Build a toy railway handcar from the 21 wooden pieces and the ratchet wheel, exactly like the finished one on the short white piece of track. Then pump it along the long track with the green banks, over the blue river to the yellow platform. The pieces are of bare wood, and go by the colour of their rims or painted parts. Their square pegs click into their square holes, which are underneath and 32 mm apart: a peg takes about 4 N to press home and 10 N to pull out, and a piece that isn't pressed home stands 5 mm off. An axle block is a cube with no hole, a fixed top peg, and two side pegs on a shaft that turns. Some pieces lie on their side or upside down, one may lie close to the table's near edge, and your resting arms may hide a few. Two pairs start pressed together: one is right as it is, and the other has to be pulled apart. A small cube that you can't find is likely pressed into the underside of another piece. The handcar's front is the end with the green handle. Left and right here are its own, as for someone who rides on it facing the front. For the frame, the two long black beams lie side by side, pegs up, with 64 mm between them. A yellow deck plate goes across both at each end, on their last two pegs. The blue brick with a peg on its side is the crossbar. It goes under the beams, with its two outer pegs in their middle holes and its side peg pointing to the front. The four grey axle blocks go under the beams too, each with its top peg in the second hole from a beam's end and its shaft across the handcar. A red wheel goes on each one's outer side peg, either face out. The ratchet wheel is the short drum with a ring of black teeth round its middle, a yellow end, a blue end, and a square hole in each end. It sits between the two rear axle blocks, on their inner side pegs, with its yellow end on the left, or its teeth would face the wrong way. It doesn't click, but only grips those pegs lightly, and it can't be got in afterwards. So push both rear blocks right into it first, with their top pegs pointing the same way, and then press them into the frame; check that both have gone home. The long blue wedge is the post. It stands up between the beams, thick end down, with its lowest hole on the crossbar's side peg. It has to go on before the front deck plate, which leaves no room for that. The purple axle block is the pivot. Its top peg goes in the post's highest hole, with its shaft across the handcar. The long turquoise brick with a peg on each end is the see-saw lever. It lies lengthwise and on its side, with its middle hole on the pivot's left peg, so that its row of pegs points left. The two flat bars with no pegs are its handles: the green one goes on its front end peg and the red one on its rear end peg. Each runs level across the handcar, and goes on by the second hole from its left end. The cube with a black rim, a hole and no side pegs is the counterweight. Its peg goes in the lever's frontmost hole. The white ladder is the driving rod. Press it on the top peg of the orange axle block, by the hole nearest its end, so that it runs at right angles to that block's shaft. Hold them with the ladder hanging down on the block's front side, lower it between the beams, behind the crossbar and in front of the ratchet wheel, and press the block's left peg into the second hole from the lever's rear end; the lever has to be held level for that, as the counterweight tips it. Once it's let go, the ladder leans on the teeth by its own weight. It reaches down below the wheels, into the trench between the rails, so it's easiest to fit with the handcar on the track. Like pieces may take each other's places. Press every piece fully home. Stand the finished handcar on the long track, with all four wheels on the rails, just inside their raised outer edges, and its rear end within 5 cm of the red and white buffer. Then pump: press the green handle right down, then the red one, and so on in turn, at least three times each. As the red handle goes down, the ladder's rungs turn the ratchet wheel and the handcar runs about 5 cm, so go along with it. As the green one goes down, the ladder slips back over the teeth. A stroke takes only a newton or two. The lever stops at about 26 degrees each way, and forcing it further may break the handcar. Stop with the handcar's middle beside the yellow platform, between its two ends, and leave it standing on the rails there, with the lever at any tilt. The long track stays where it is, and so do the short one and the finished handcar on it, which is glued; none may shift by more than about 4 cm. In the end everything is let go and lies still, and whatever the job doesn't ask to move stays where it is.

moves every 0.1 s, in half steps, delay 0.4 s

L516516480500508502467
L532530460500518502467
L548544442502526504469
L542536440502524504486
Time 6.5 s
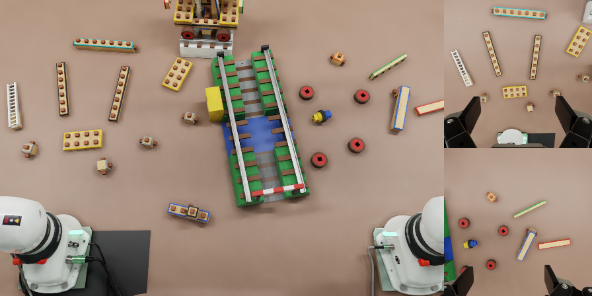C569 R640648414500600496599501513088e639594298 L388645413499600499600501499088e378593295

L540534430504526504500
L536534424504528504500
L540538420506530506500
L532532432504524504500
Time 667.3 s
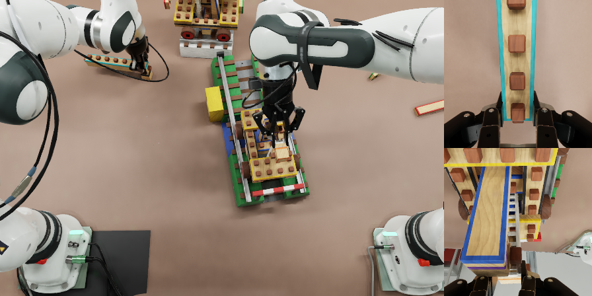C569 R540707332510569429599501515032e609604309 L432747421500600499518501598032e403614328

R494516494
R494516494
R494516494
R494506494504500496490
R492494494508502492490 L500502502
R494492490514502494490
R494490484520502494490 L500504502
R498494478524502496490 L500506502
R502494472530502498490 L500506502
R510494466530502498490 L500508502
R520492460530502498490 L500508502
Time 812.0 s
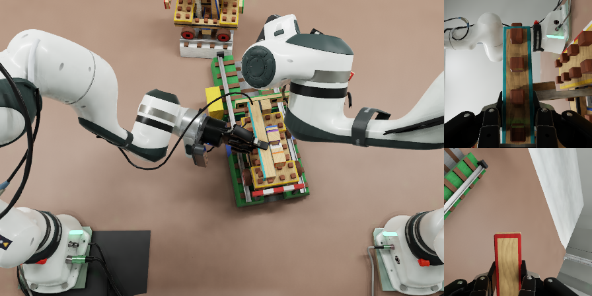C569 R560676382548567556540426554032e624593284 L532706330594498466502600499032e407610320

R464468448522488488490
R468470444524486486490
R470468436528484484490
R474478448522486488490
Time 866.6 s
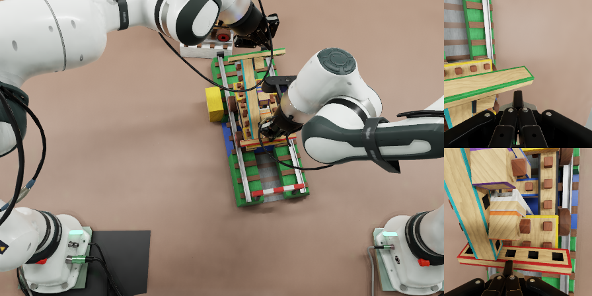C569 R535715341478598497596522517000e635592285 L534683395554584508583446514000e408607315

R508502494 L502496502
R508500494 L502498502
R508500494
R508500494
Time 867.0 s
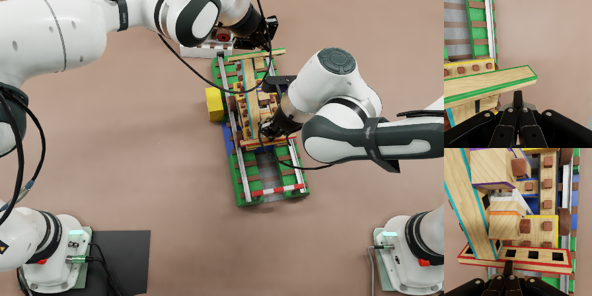C569 R535715341478598497596522517000e635592285 L533684394553585507583447514000e408607315

R506500496
R506500496
R506498496
R506498496
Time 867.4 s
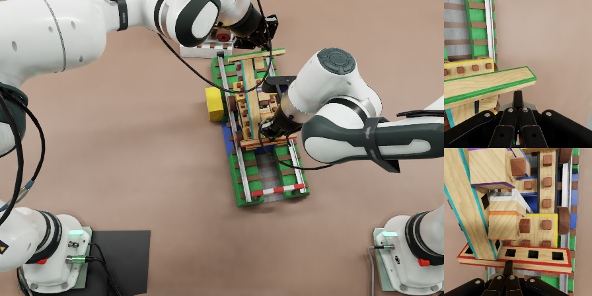C569 R536715341479598496596522517000e635592285 L533684395553584508583446515000e408607315

R502472504 L500510508
R498444514502500502500 L500520516502500500500
R494414510 L500544526
R492388504 L500564536
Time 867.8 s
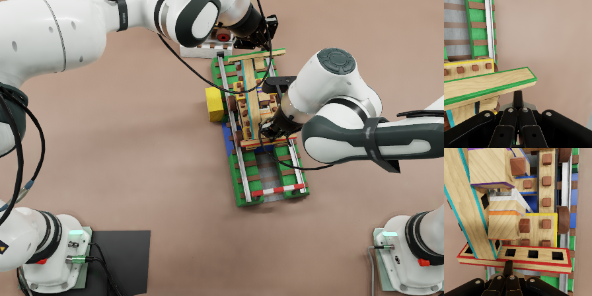C569 R536715341479598496596521517000e635592285 L533684395553584508583446515000e408607315

R492398506506500502500 L504562534
R492400508508502500500 L508570530
R492406510508504500500 L512576524
R488406516508506498500 L514580516500506498500
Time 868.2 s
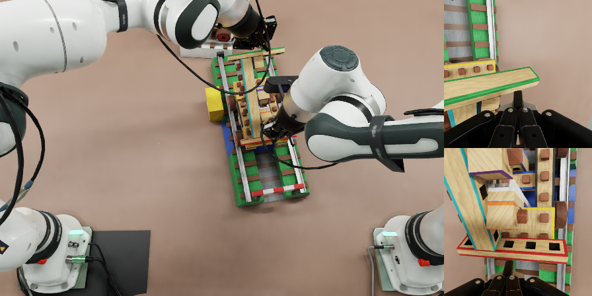C569 R537712339479598494596522517000e638591284 L532686396553584509583446515000e408608315

R488404524508506498500 L514584510500506498500
R488422526510506498500 L514564508500506498500
R488434532510506498500 L514556500500506498500
R490448534510506496500 L516548496500506498500
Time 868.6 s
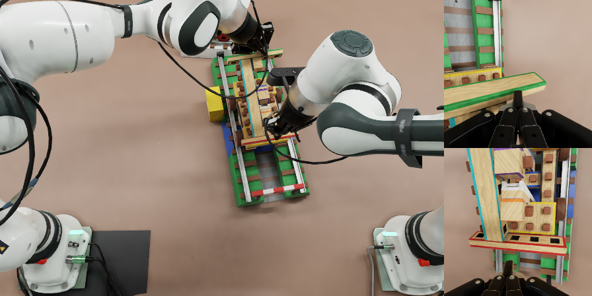C569 R537700337478597492595523519000e646591282 L532695398552585510583447516000e409610318

R490454534510506496500 L518544492500506498500
R490458532510506496500 L518536494500506498500
R490460532510508496500 L518536496502506496500
R490464532510508496500 L516532500502504496500
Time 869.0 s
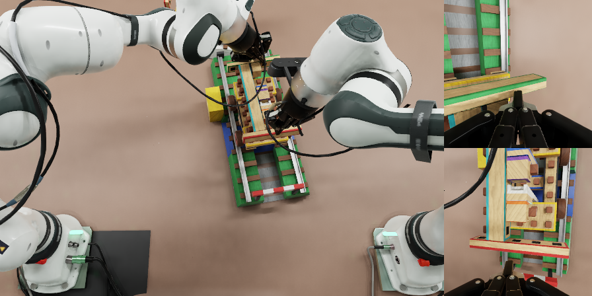C569 R536692337477597492595524519000e649592281 L532704399552585509583447516000e411613321

R490464532510508496500 L514532500
R490466530508506498500 L514530500
R490468530508506498500 L514530500
R490468530508506498500 L514530500
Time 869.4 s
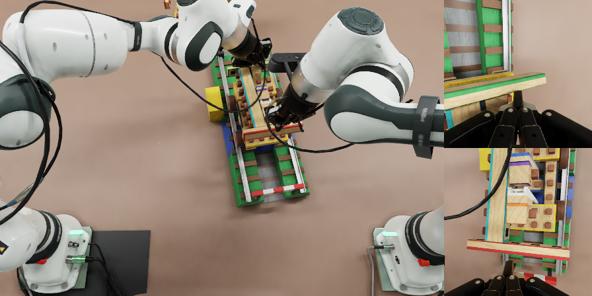C569 R536689338477597492595524519000e649592281 L532708397552585510583447516000e412614321

R490470528508506496500 L514528500500506498500
R490472528508506496500 L514526500500506498500
R490474528508506496500 L514520502500506498500
R490476528510506498500 L514516502
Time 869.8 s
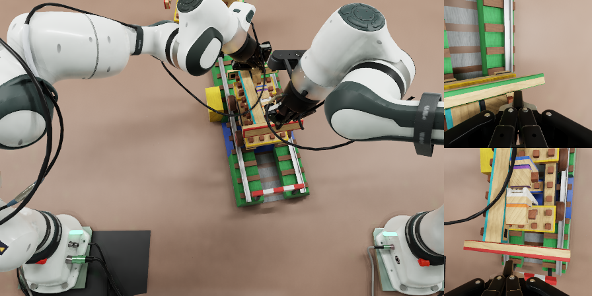C569 R536688339477597493595524519000e649592281 L533711397552585510583447516000e413615322

R490476528510506498500 L514514504
R490480522508506498500 L514512504
R492488514506504498500 L514512504
R494496508 L514512504
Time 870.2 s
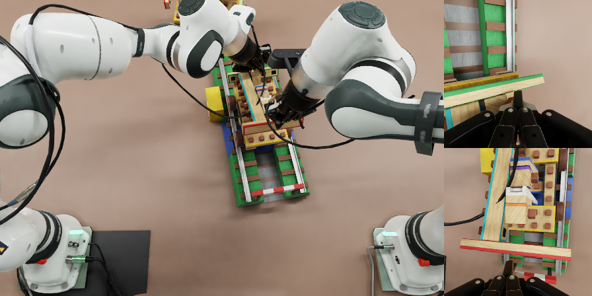C569 R536687339478597493595523519000e649592281 L533713396552585510583447516000e413615322

R496504504 L512508504
R498506502 L512502506
R498508502 L508498504
R498506502 L504496504
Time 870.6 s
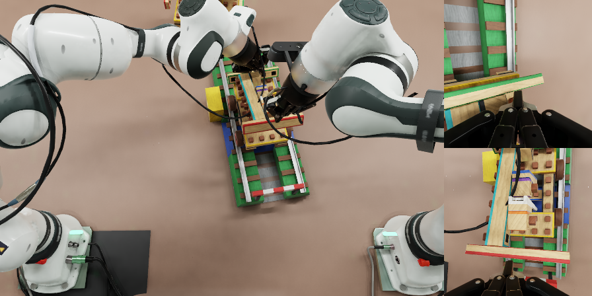C569 R535684342478597497596523517000e649592280 L533714396552585510584447514000e413616322

R498504502
hold
L498498498
L496498498
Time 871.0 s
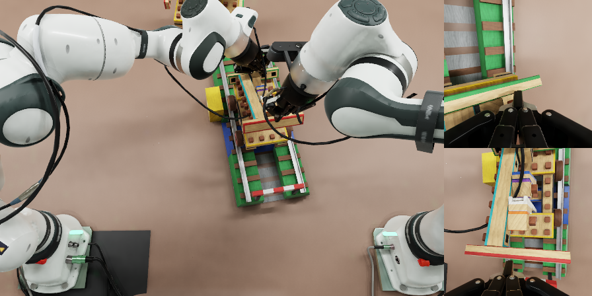C569 R535684342478598497596522517000e648591280 L534715397553584509583446513000e414617323

L496498498
L496498498
L496500496
L498500496
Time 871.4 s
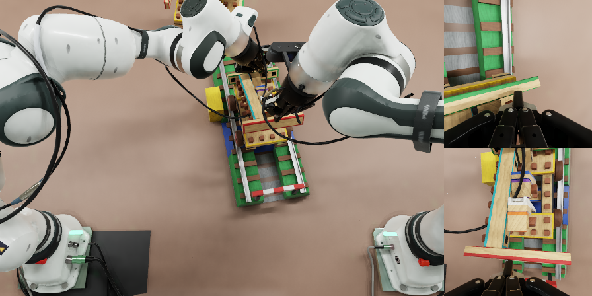C569 R535685342479598497596521517000e648591281 L535715397553584509583446514000e414617324

hold
hold
hold
hold
R500510502 L496472504
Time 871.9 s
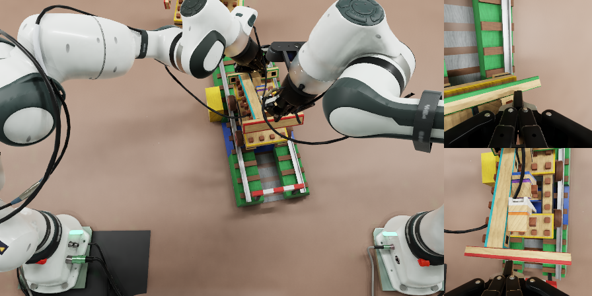C569 R535684342479598497596522517000e647591281 L535715397553584509583446514000e414617324

R500520506498500500500 L492444510498500500500
R502542498 L490418518
R504564490 L484400526
R504562486 L484416522
R502570496 L484424528
R500572510 L484434534
R498576526 L486434538
R496582538 L486430542
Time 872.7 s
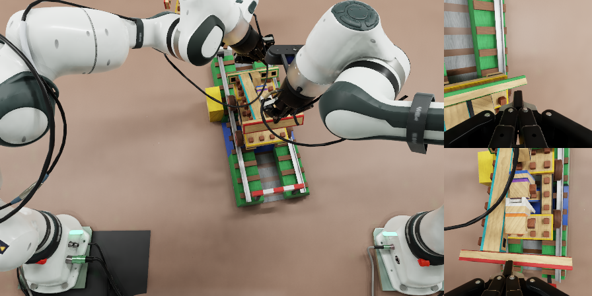C569 R535689343480598498596520517000e646591281 L534705400553584508583446513000e412615323

R494564528496498504500 L488448530
R492558530496498504500 L490460524
R490548526496498504500 L490472520
R488542528496498506500 L490478518
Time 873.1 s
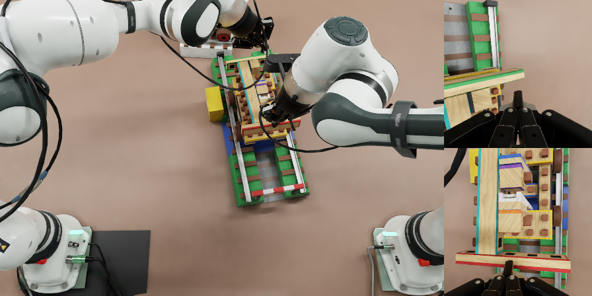C569 R535698345480598499597520516000e642591283 L533694404554584507583446513000e410614322

R490530524496498506500 L490484516
R488528522496498504500 L490488516
R488524518496498504500 L490490516
R488522516496498506500 L490492514
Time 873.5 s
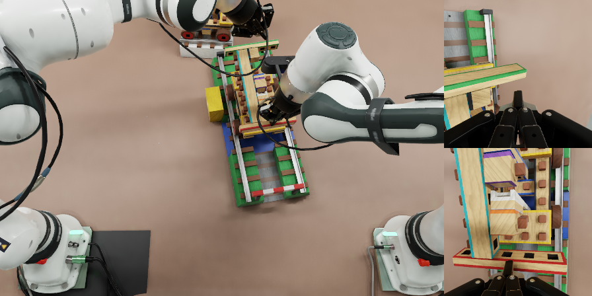C569 R535707350481598499597519516000e635592286 L532687407555584507583445513000e410614323

R488520514496498506500 L490494514
R490518514496498506500 L492494514
R490518514 L492496514
R492516512 L492496514
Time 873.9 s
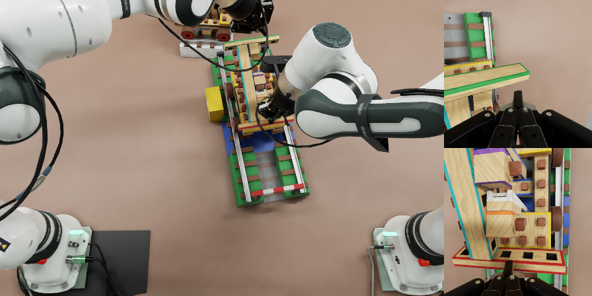C569 R535711353481598498597519516000e631592288 L532685408555584506583445513000e410614323

R492514510 L492498514
R492514510 L492500514
R492510506 L492502514
R492508504 L494504512
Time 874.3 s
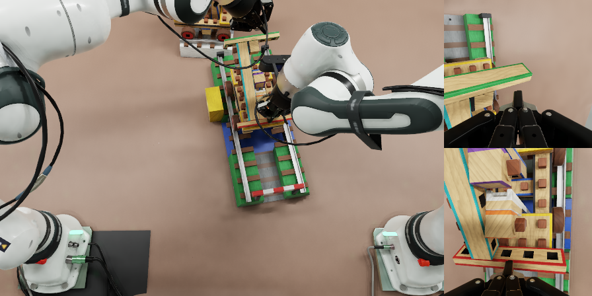C569 R535713355480598497597520516000e628593289 L531684409555584506582445513000e410614323

R492504504 L494504512
R492502502 L494504512
R492500502 L496504510
R494502502 L498502508
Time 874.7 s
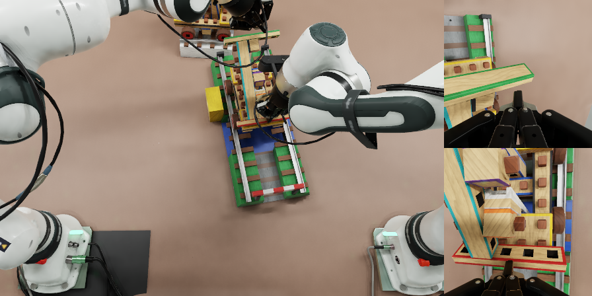C569 R535715356481598497597520516000e627593289 L531684409555584506582445513000e409614323

R494502502 L502502504
R496502502 L504502502
L506502500
L504502500
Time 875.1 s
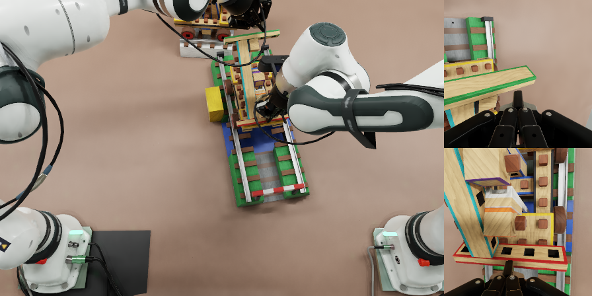C569 R534715356480598497596521516000e626593290 L530684411554584507583446514000e409614323

L502502502
hold
hold
hold
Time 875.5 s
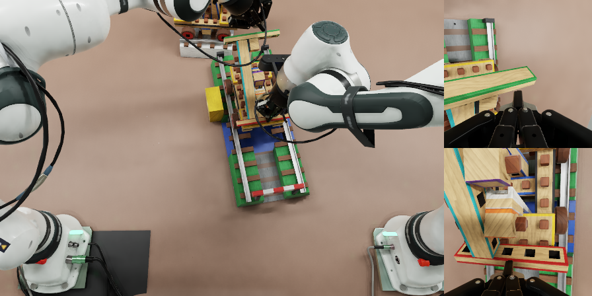C569 R534715357478598496596522517000e626593290 L530684411553584508583446514000e410614323

hold
hold
hold
hold
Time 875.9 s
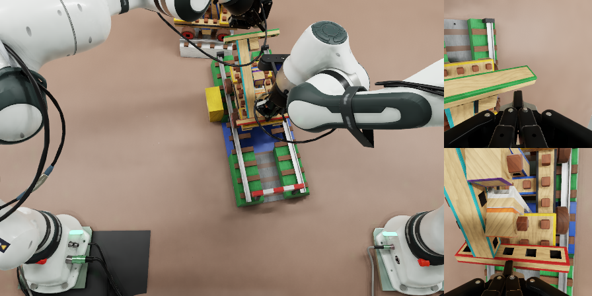C569 R534715357478598496596522517000e626593290 L530684411553584508583446514000e410614323

R498470508 L498512510
R496442518 L496524522
R496444516 L498524522
R502426504 L498542530
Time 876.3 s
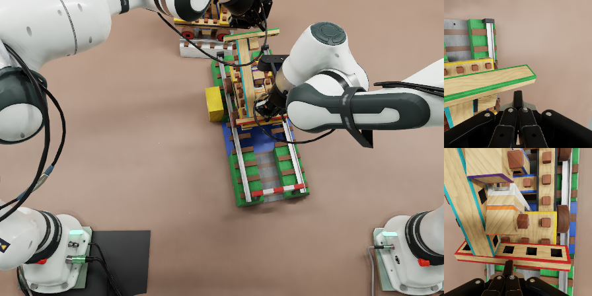C569 R533715357478598496596522517000e626593290 L530684411553584508583446514000e410614323

R510412488 L500554532
R516422482 L500548528
R520414478 L502556524
R520412476 L504560518
R520408482502502494500 L506566510
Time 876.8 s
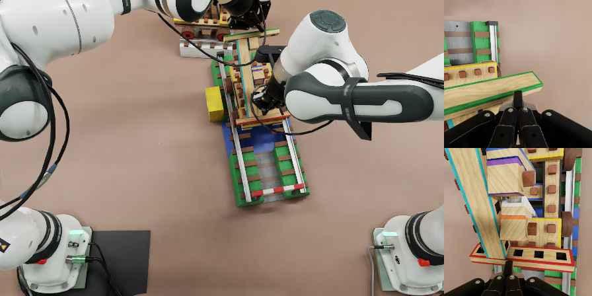C569 R531709359477597496596523517000e626593290 L530688413552585508584447516000e411616325

R518406488502502494500 L506568504
R518426492502504494500 L506550498
R518442500502504494500 L506546490
R520456502504504494500 L504538484
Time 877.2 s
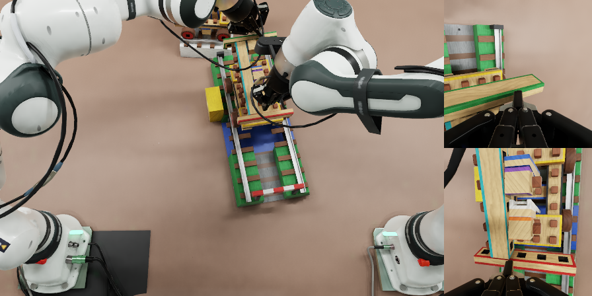C569 R530700358477597495595524518000e630592289 L530697416552585507584448516000e412620328

R522462504504504494500 L504536480
R522468504504504494500 L502528482
R524470504504506494500 L500524484
R526472506504506494500 L500522486
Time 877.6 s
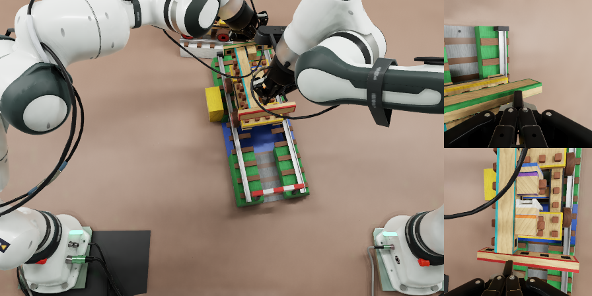C569 R529691358476597494595524518000e633592287 L531706417552585508584448516000e414623330

R526472506502506492500 L500520488
R528474504502504492500 L500518488
R528474506504504492500 L500518488
R526476508504506494500 L500518486
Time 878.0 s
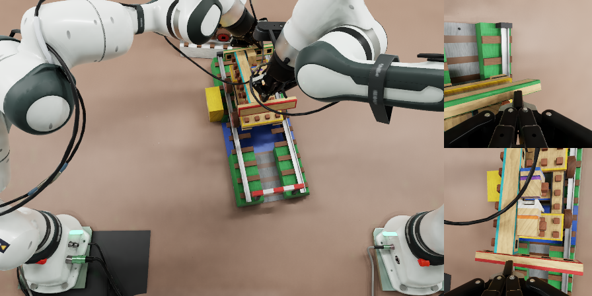C569 R528688358476597494595525519000e633592287 L531710416552585508584448516000e415624331

R528480508504506494500 L500516486
R528482506504506494500 L500514488
R528482506504506494500 L500510488
R528482506504506494500 L500506490
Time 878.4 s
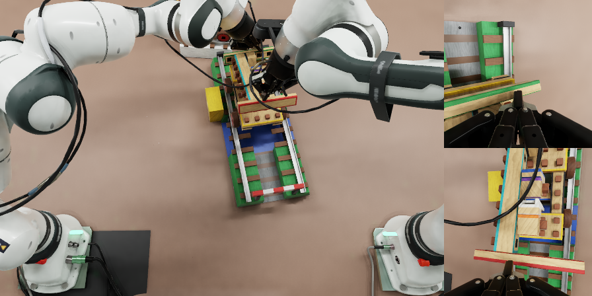C569 R528687359476597494595524519000e633592287 L531713415552585508584448516000e415625331

R528482506504506494500 L500502490
R524484502502504494500 L498502490
R518486496 L498500490
R510490494 L498500490
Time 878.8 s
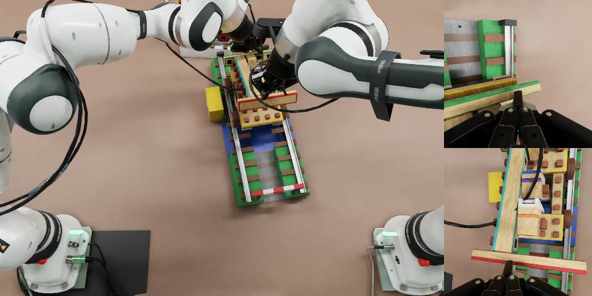C569 R528686359476597494595524519000e633592287 L532715415552585508584448516000e415625331

R502496494 L498500490
R500504496 L496500490
R500508498 L492500492
R500508500 L490500492
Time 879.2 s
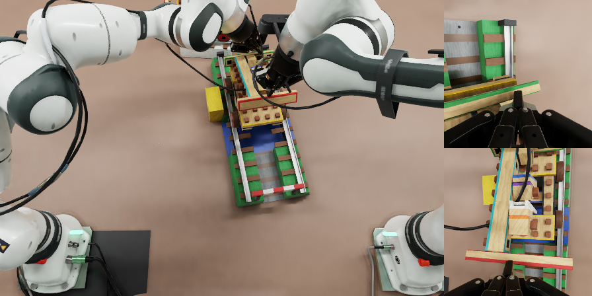C569 R531684360479598496596521517000e635592287 L532715415552585508584447515000e415625331

R500508500 L490500492
R500508500 L492500494
R500506502 L494500496
R498504502 L496500498
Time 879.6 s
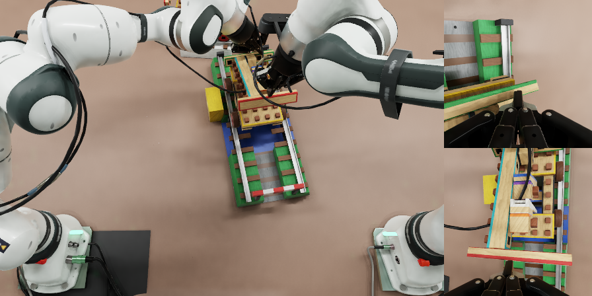C569 R532683359479598496596521517000e636592286 L532715415554584509583446514000e415625331

R498502504
R496502504
R496502504
R516480498 L500458500
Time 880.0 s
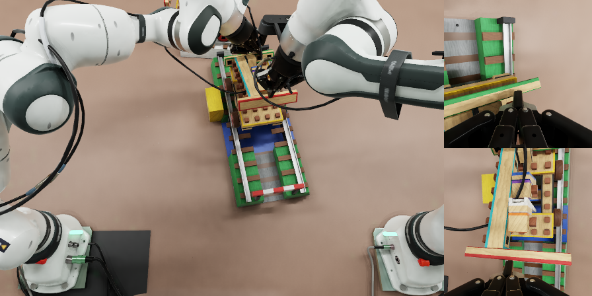C569 R532684359479598496596521517000e636592286 L532715414553584508583446514000e415624331

R536460494 L500416498
R566456490 L500388500
R590454482 L502374504
R604462474 L502378508
R610470468 L494392508
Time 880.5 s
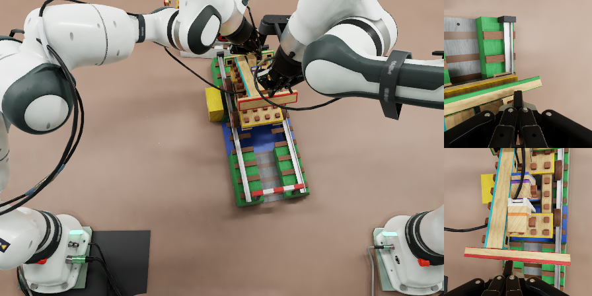C569 R532684360480598496596521517000e637592286 L531714413553584508583446514000e414623330

R610476464 L488402506
R608480466 L480410506
R606480466 L462420498
R604482468 L444430490
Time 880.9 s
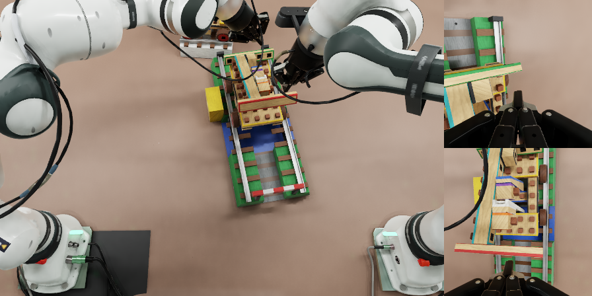C569 R543679360481598497597520516000e644591283 L530698412553584507584446512000e411618326

R604482470 L426442480
R578486474498496504500 L438460480
R576486474498494504500e564522454 L432468472
R578486474498494504500 L428474468
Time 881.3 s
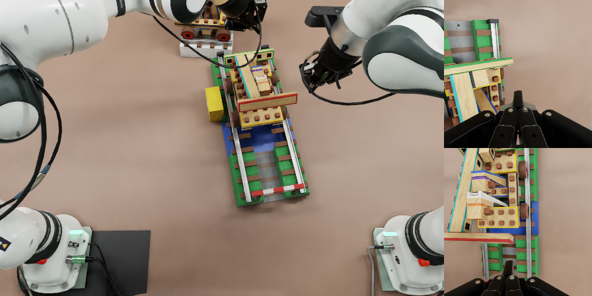C569 R558676358481598497597519515000e657593277 L527686411553584507583446513000e408612323

R588486476498494504500 L418476464
R572488478498494504500 L432478474
R548490478500492504500 L428476474
R524492480500492504500 L426474472
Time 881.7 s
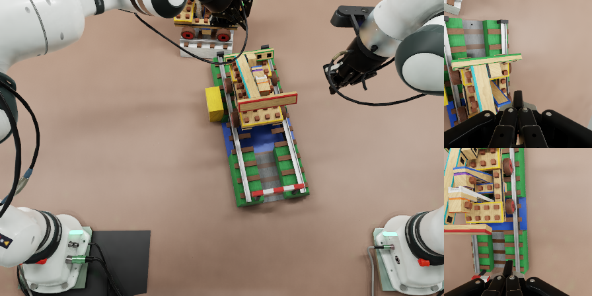C569 R570675356481598497597519514000e666595272 L517680408553585507583447514000e402606316

R510496482498492504500 L422474470
R506498484498492504500 L434474476
R506498486498492502500 L438474478
R506498488498494504500 L448474480
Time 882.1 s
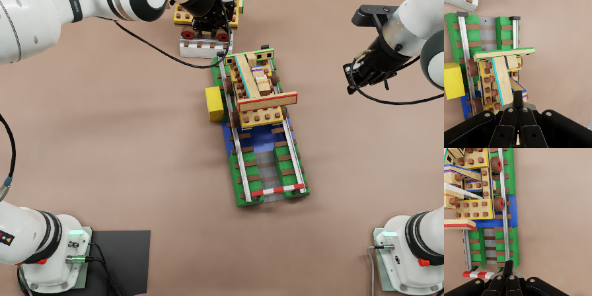C569 R579673355481598497597519513000e671598267 L506679404553585506584447515000e396600309

R504496488498494504500 L456476484
R504496490 L462476488
R502496492 L468476494
R498498494 L474476498
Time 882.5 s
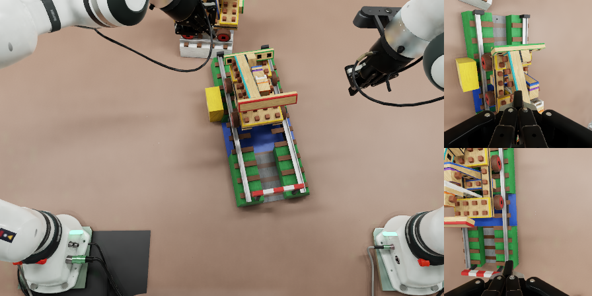C569 R579673354481598497597519515000e672598266 L495677400553585507584447515000e391596301

R496498496 L480476500
R494500498 L482476502
R492500498 L482476502
R494500500 L482476502
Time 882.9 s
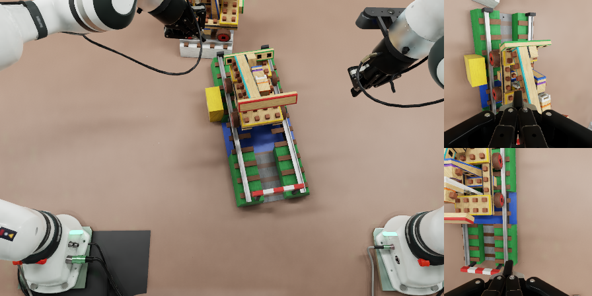C569 R581673353480598496596521517000e673599265 L490677397552585507584447515000e389594296

R496500500 L486476504
L492476506
L496478508
L500478510
